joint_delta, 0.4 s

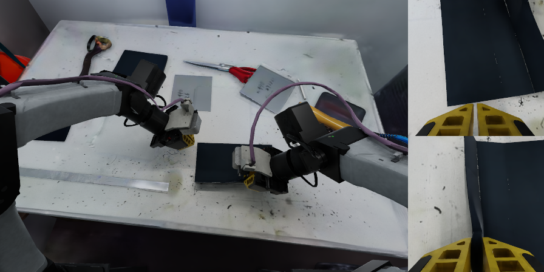R joints 24 87 46 -33 -31 -58, 227 -114 64, 0 56 -83, 100 -5 -3, 9. L joints -25 115 77 -38 45 67, 322 34 71, -14 -71 -69, -99 15 5, 3. Camera 51 -10 600, 48 1 -88, 2 -100 0

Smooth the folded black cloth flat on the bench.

R515489462569523560491 L467505538505447452501
